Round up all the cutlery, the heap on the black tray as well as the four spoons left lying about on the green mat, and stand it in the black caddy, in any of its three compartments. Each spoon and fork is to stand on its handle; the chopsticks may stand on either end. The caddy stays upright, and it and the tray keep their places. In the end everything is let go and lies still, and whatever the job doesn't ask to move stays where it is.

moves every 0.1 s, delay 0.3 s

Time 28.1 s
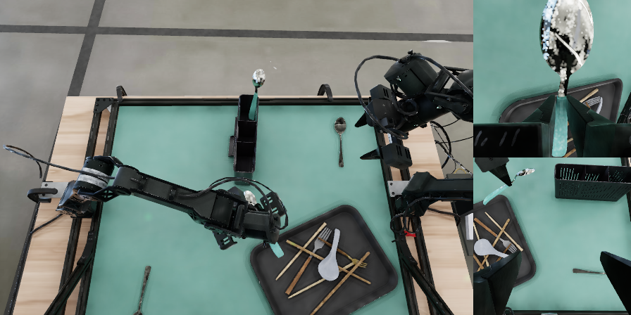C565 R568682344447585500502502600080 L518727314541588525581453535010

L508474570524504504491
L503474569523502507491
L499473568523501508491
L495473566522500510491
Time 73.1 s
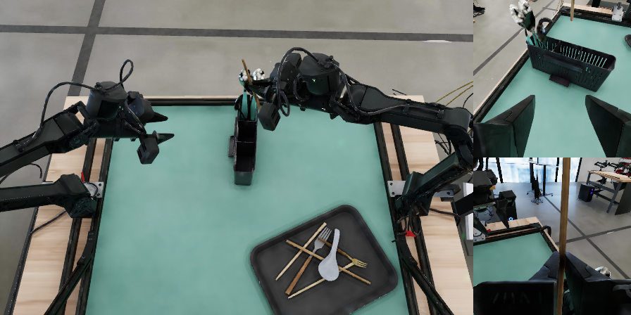C565 R507674379416532544545493589005 L457702364574558533540501408050

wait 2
R496504502
R492508504
R489511505
R490510506
R490510505
R490510505
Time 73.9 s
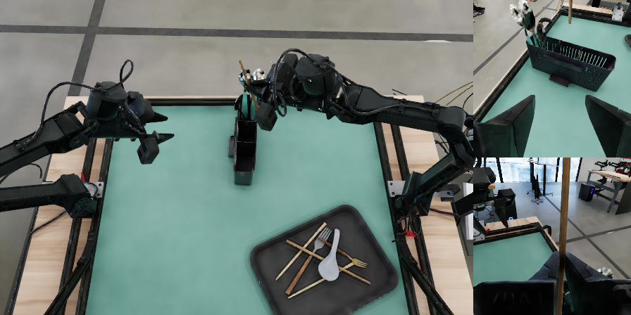C565 R505676379416532544544493589005 L457702364574558533540501408050

R491509505
R492510503
R494512503
R494513502
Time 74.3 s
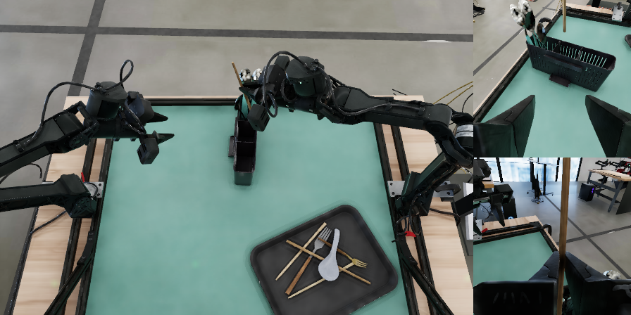C565 R501680381416532544544493589005 L457702364574558533540501408050

R494515502
R497509502
R499510501
R501512500
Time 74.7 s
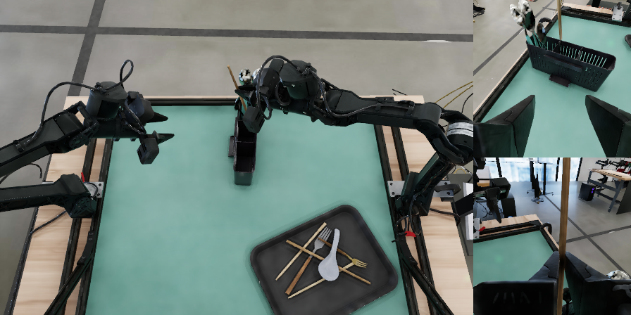C565 R499685383416532544544493589005 L457702364574558533540501408050

R500515499
R500517500
R501517500
R501516500
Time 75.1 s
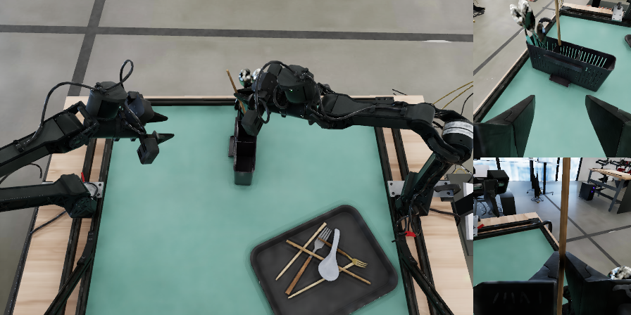C565 R498689383416532544544493589005 L457702364574558533540501408050

R501516500
R500515500
R500516500
R501516500
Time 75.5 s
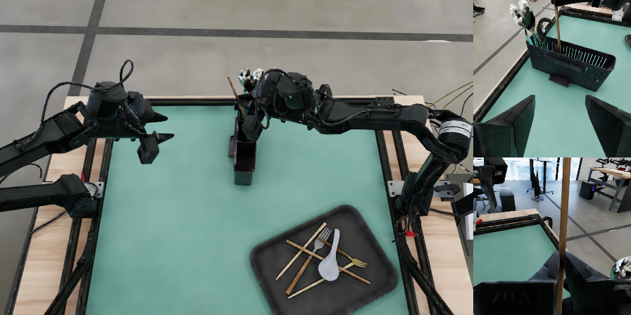C565 R499695383416532544544493589006 L457702364574558533540501408050

R501516499
R501515500
R500516499
R501517499
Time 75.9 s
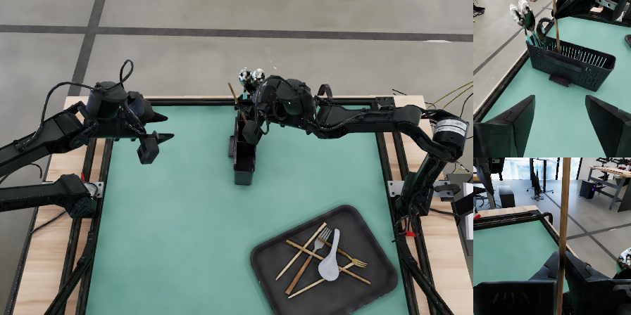C565 R499701383416532544544493589006 L457702364574558533540501408050

R501516500
R501515500
R501512500
R501508500
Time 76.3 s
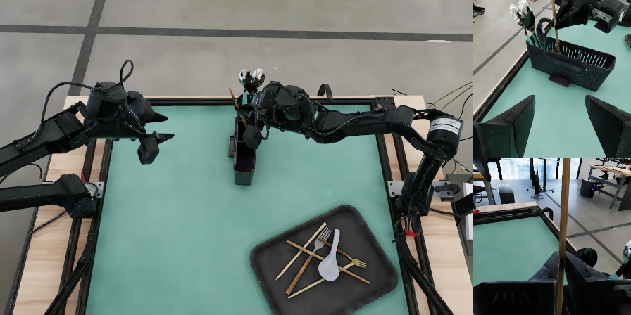C565 R499707383416532544544493589006 L457702364574558533540501408050

R500504499501500500514
R500501499501500500512
R501500500500500500509
R500500500
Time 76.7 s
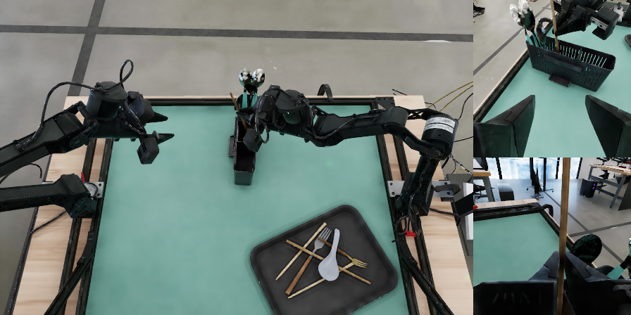C565 R500711383416532544544493589006 L457702364574558533540501408050

hold
hold
R504496498
R507491496
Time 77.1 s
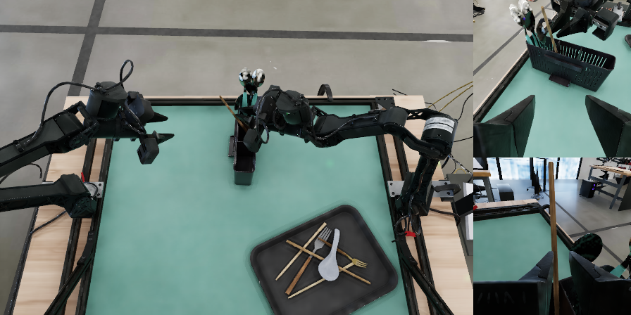C565 R500711383416531544544493589016 L457702364574558533540501408050

R508490496
R508490495500500499540
R509490495500500499540
R509490495500500500540
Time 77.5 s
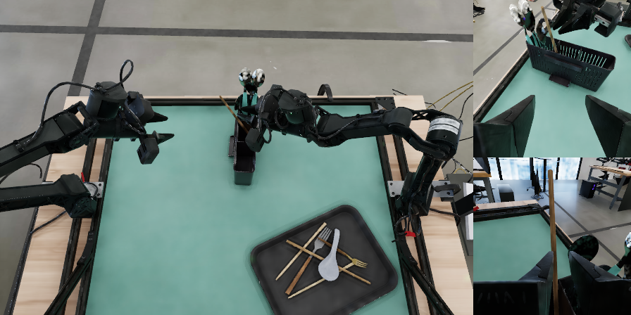C565 R501709382416531544544493589016 L457702364574558533540501408050

R509490496500500500530
R509490495500500500518
R509489495500500500507
R507491496
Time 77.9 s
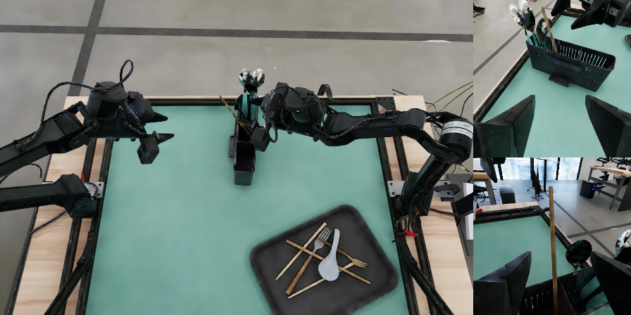C565 R504704380416531544544493589066 L457702364574558533540501408050

R508491496
R509490496
R509490496
R509489496
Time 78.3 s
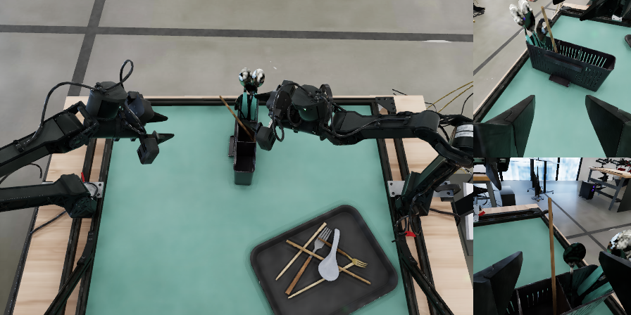C565 R508700379416531544544493589078 L457702364574558533540501408050

R509490495
R509488495
R508491497
R504496498
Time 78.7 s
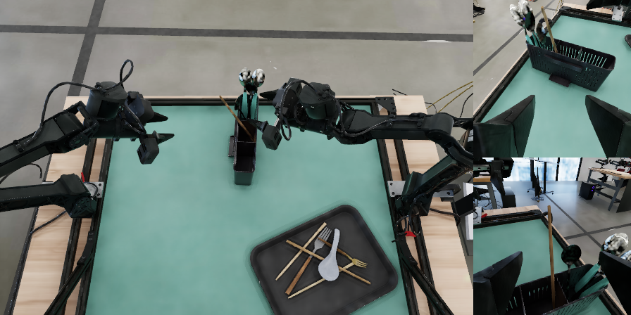C565 R511695377416531544544493589078 L457702364574558533540501408050

hold
hold
hold
hold
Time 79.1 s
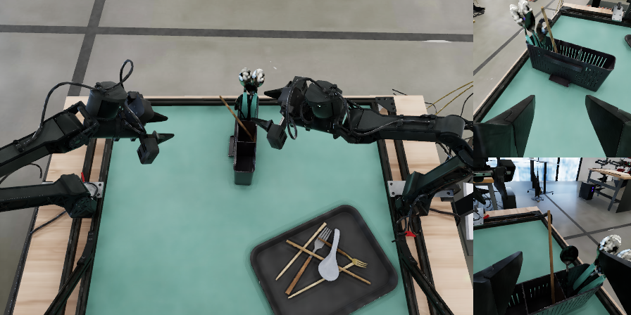C565 R513692376416531544544493589078 L457702364574558533540501408050

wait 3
R499501498500499499500
R495507489499497496500
R490515477499493492500
R487524465499490487500
R486530454499487484500
R487535442499484481500
R492538433500481478500
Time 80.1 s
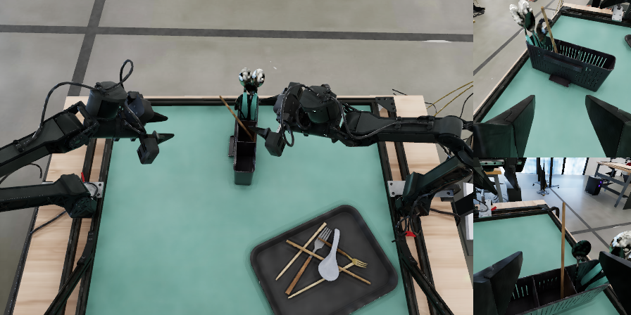C565 R511696369416538538538491592078 L457702364574558533540501408050

R500541426502478475500
R509542422503476474500
R518540420505475474500
R528538422507474473500
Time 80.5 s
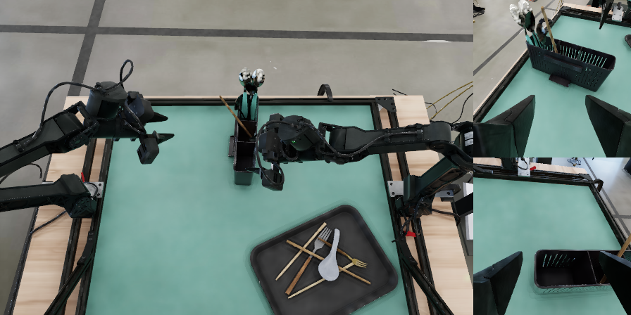C565 R506711345423561519511484598078 L457702364574558533540501408050

R538535425508472473500
R545529431509472474500
R550524439511472475500
R554519448511473476500
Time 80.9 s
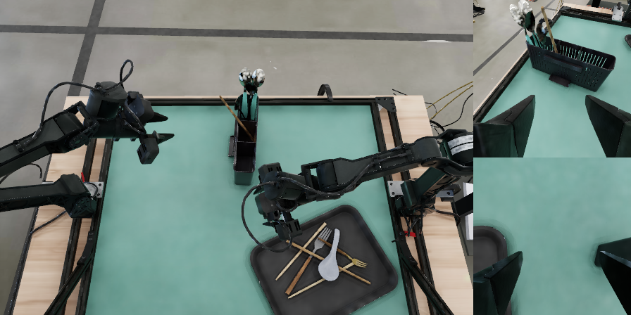C565 R515726313447585500469480593078 L457702364574558533540501408050

R554514458512474478500
R551510467512476480500
R547506474511479483500
R541503481510482486500
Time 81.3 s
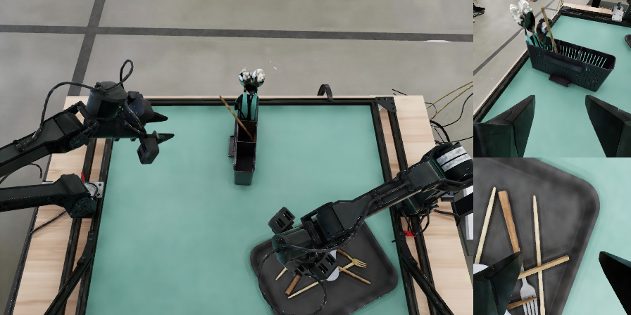C565 R536736289480598500430486570078 L457702364574558533540501408050

R533501487508485489500
R524499491506489492500
R514499495504493495500
R505500499502498498500
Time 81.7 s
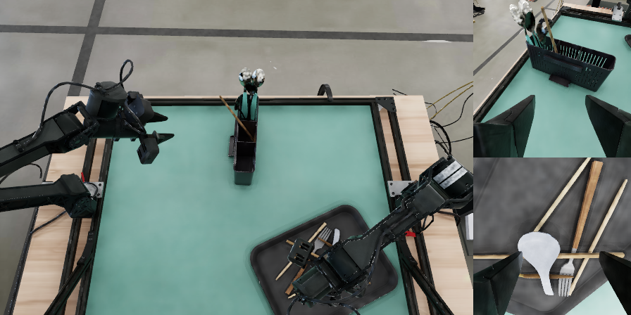C565 R554738279500599511411495546078 L457702364574558533540501408050

hold
hold
hold
hold
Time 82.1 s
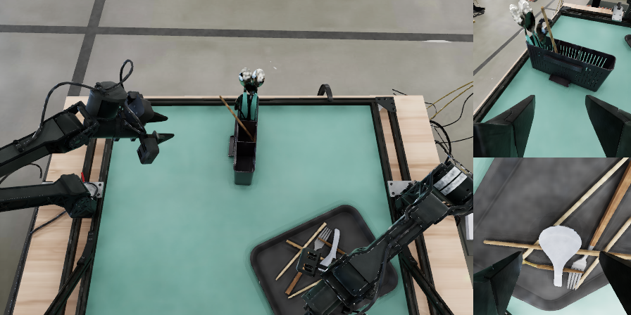C565 R559738277505599516408499538078 L457702364574558533540501408050

R500506501
R500512503
R500515503500499500500
R500512503
R500512503
R501514502
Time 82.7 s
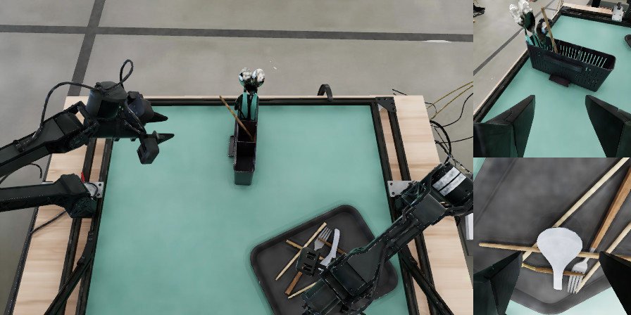C565 R559741278505599516408499539078 L457702364574558533540501408050

R501515502
R501514502
R500509501
R499505501
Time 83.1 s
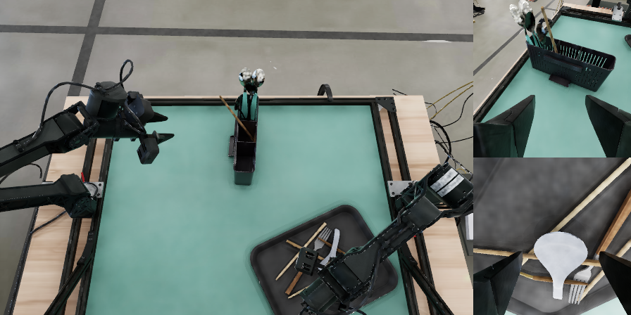C565 R560746279505599516407499538078 L457702364574558533540501408050

R499502501500499500460
R500501500500499500460
R500500500500500500460
R500500500500500500460
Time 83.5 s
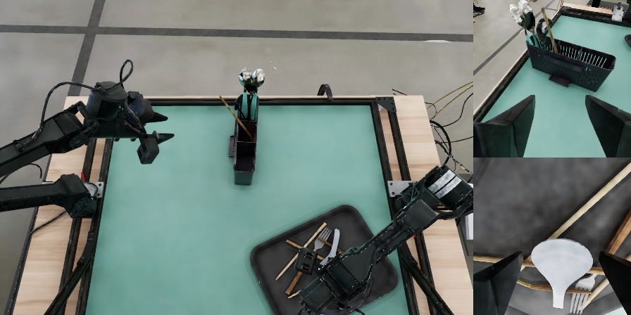C565 R560750279505599516407499538072 L457702364574558533540501408050

R500500500500500500460
R500500500500500500460
R500494500
R501488500
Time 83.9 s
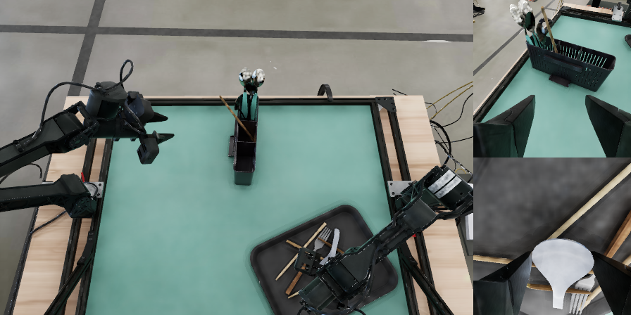C565 R560750279505599516407499537058 L457702364574558533540501408050

R500485500
R500484500
R500484500
R500485499
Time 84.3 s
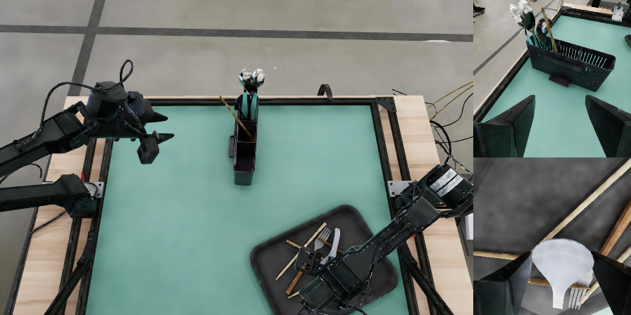C565 R560747279505599516407499537058 L457702364574558533540501408050

R500485499
R500485499
R500491500
R500497500
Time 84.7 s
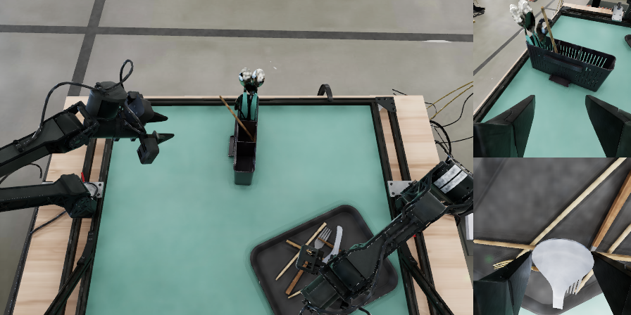C565 R560741279505599516407499537058 L457702364574558533540501408050

hold
hold
R494499500498503502490
R478495504494511507490
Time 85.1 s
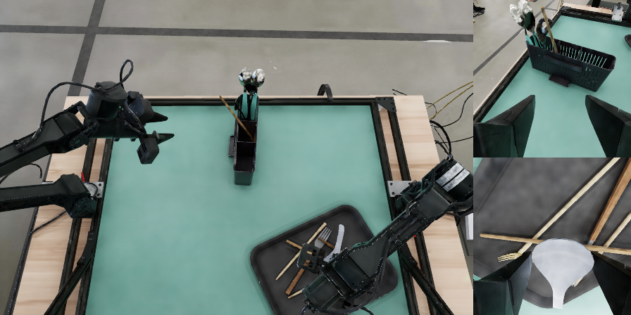C565 R560738279505599516407499537058 L457702364574558533540501408050

R456488511489520515490
R436479522484529522490
R422467536481536527490
R417454553479540532490
R419441571480542535490
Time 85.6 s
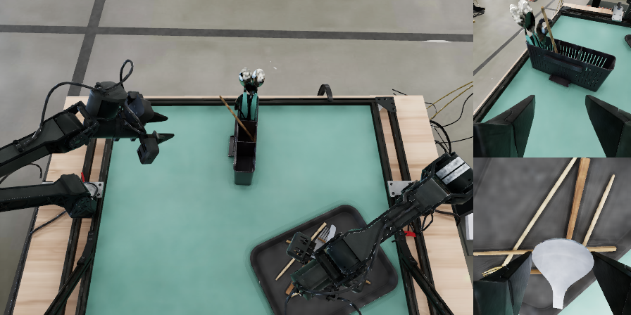C565 R547735283493600506417491555058 L457702364574558533540501408050

R430431587482541537490
R446424595484538537490
R465423594487533535490
R482431583491527530490
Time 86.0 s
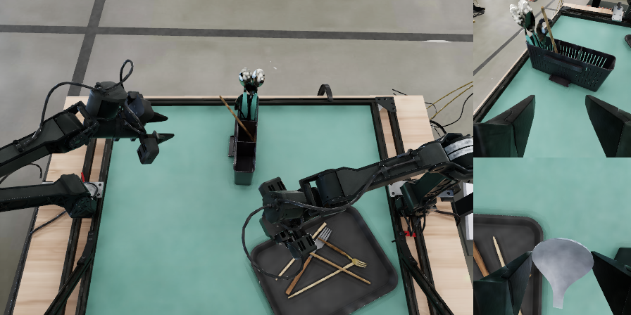C565 R515715307450587496466485593058 L457702364574558533540501408050

R494444565495520524490
R500465539497512515490
R501486515499504506490
R500498502
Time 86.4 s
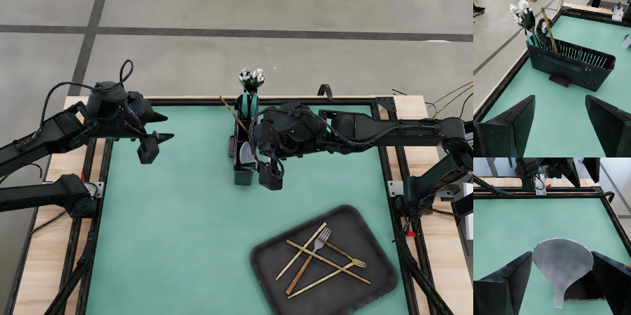C565 R502687343419556514515496599058 L457702364574558533540501408050

hold
hold
hold
hold
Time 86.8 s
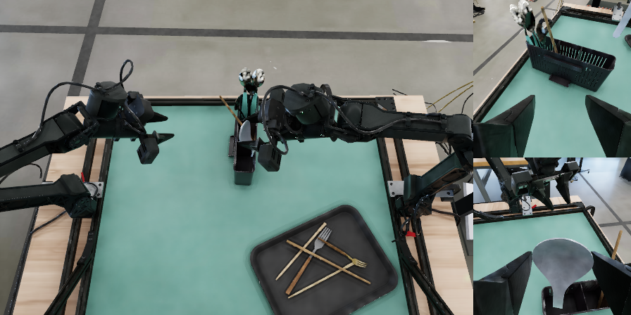C565 R502681350415549519522499598058 L457702364574558533540501408050

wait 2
R497504500
R494510501
R493514502
R493513501
R493513502
R495510501
R496510501
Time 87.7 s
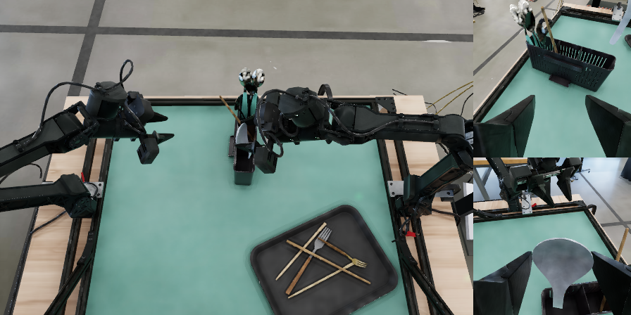C565 R500685351415549519521499598058 L457702364574558533540501408050

R497512501
R497515502
R497514501
R498514500
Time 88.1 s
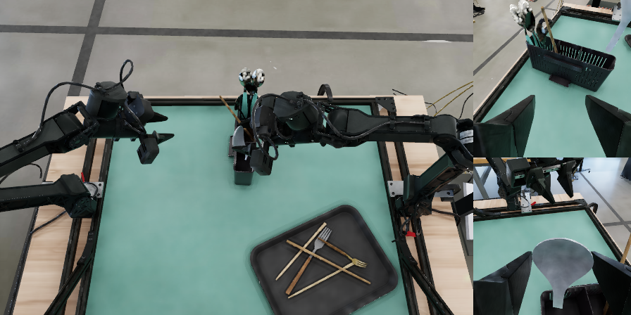C565 R498689351415549519521499598058 L457702364574558533540501408050

R499514500
R500515499
R500515500
R500516500
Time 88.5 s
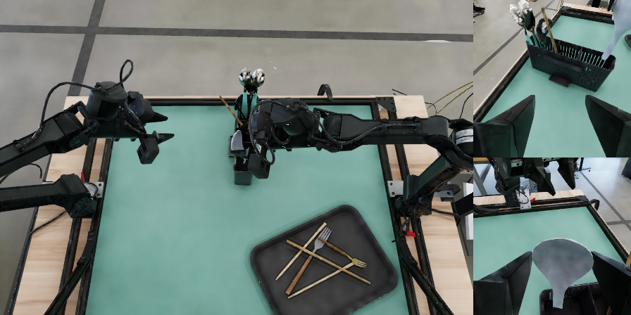C565 R497695351415549519521499598058 L457702364574558533540501408050

R500515500
R501516500
R500512500
R500512500
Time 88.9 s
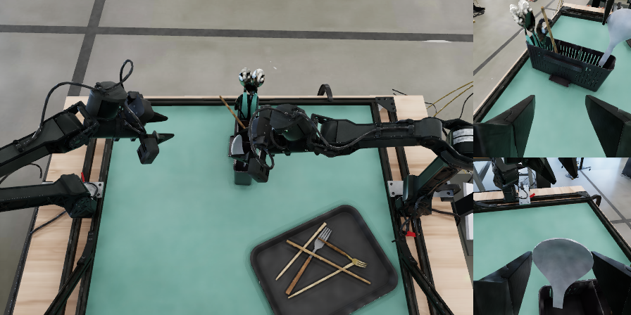C565 R497700351415549519521499598058 L457702364574558533540501408050

R500513500
R500515501
R500515501
R500515500
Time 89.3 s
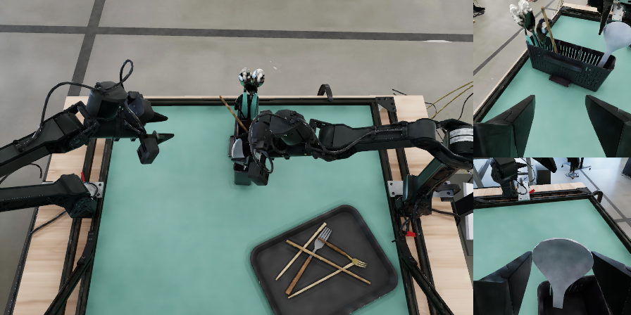C565 R498706351415549519521499598058 L457702364574558533540501408050

R501515500
R501515500
R500512500
R500508500
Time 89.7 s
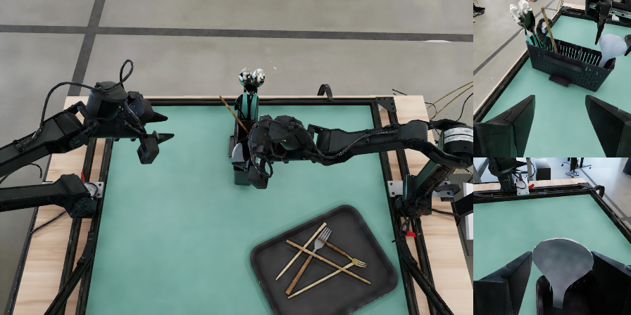C565 R498712351415549519521499598058 L457702364574558533540501408050

R501506500
R501504500500500500514
R500501500500500500511
R499500499500500500510
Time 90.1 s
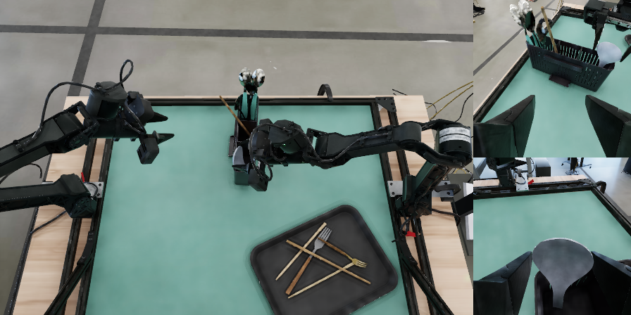C565 R498716351415549519521499598058 L457702364574558533540501408050

hold
hold
hold
R505497499
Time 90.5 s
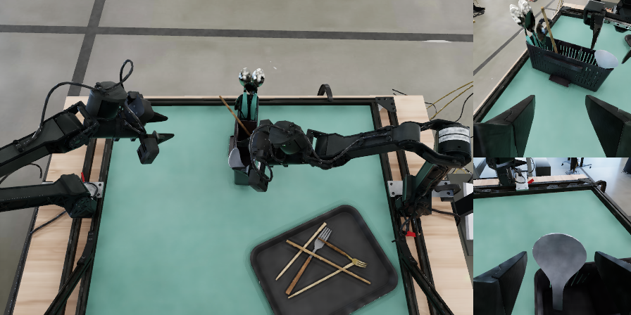C565 R498716351415549519521499598068 L457702364574558533540501408050

R510493498
R512492498
R512493498500500500460
R512493497500500500460
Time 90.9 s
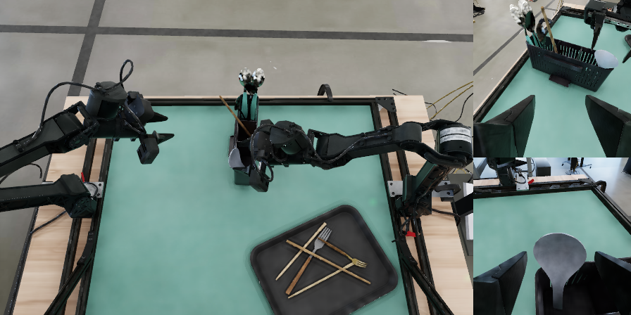C565 R499716351415549519521499598068 L457702364574558533540501408050

R513493498500500499468
R513493498500500499488
R513492498
R508495498
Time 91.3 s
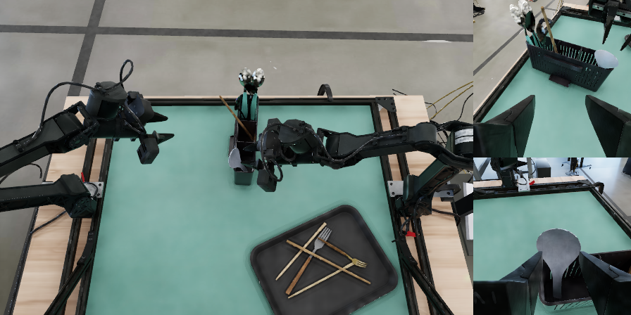C565 R504712350415549519521499598032 L457702364574558533540501408050

R503499499
hold
hold
hold
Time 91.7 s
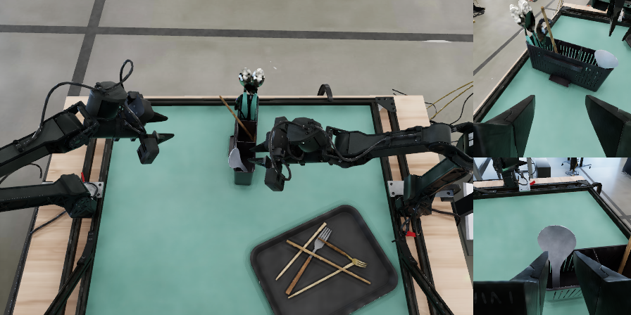C565 R507710349415549519521499598025 L457702364574558533540501408050

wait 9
R500501498498500500500
R500506490496499497500
R501515480493498493500
R502523470489498489500
R505527463486498485500
R510532456485498481500
R516534451485498478500
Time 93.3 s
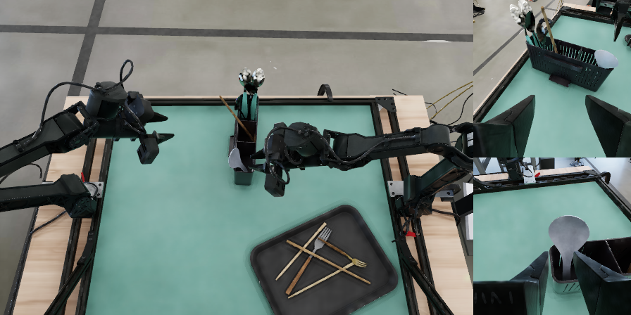C565 R508714344418556514520504598025 L457702364574558533540501408050

R523534449485499476500
R529531448486501474500
R536529449489502472500
R541525452492503472500
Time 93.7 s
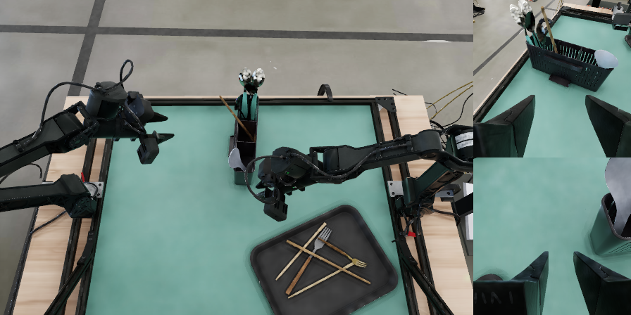C565 R512726327436577499521519596025 L457702364574558533540501408050

R545520458495504472500
R546515463497504473500
R544509469499504475500
R542506474502504477500
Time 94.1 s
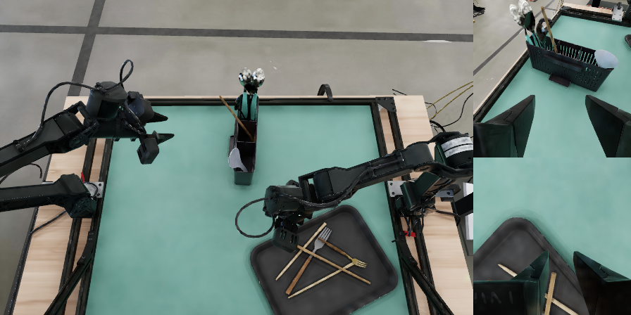C565 R526737307469594489532522592025 L457702364574558533540501408050

R538503480504505480500
R531501485504504484500
R523498491503503489500
R513499495502501493500
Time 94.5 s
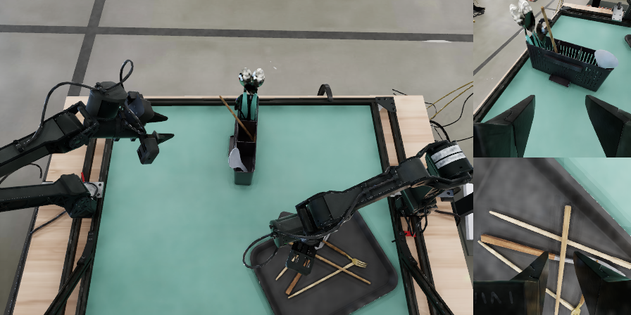C565 R543741295502599490543508590025 L457702364574558533540501408050

R505500498
hold
hold
hold
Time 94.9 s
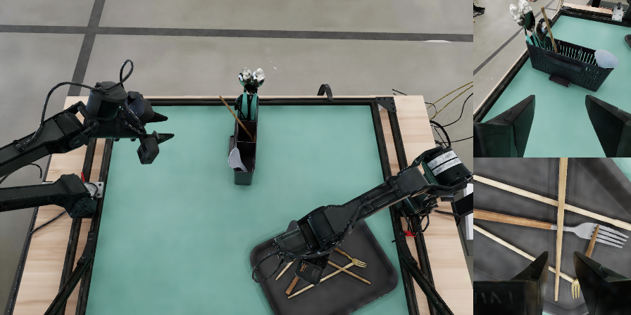C565 R551741292516599494546498589025 L457702364574558533540501408050

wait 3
R501506500
R503512499
R503515499
R503513499
R502513499
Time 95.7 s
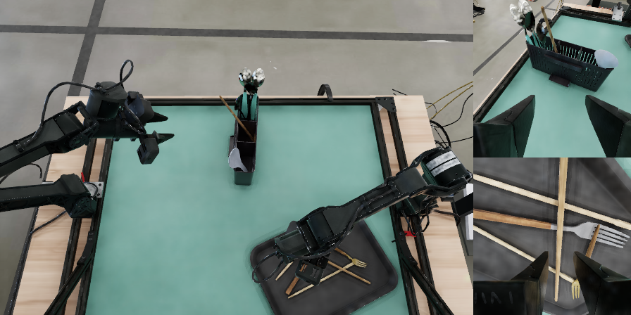C565 R552743292516598494546498589025 L457702364574558533540501408050

R502515499
R502515499
R503514498
R502509499
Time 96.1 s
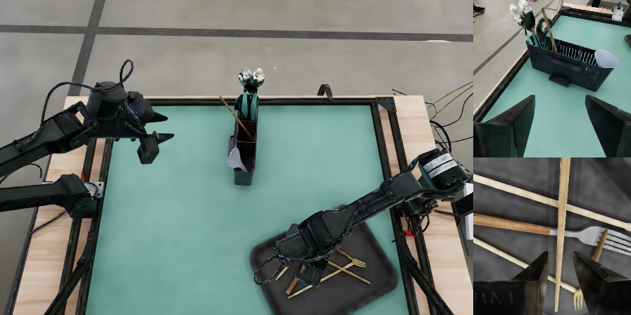C565 R553748292516598494546498589025 L457702364574558533540501408050

R501506499
R500503500500501500475
R500501500500501500475
R500500500500500500487
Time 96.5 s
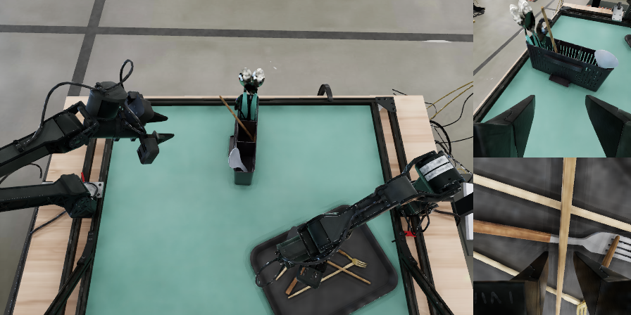C565 R553753291516599494546498589025 L457702364574558533540501408050

R501500500500500500495
R500500500500500500495
R500500500500500500495
R501494500
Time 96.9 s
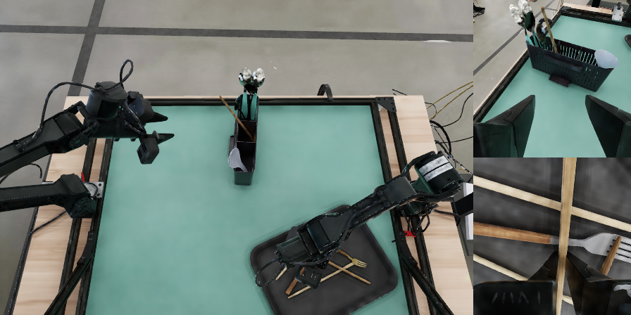C565 R553753291516599494547498588006 L457702364574558533540501408050

R501487500
R500484500
R500485500
R499485500
R500484500
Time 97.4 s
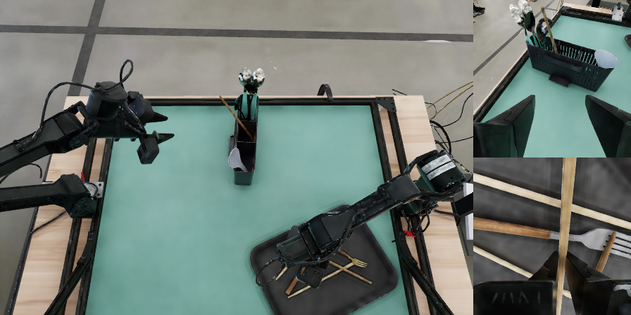C565 R553750291516599494547498588006 L457702364574558533540501408050

R500484500
R500485500
R500492500
R501498500
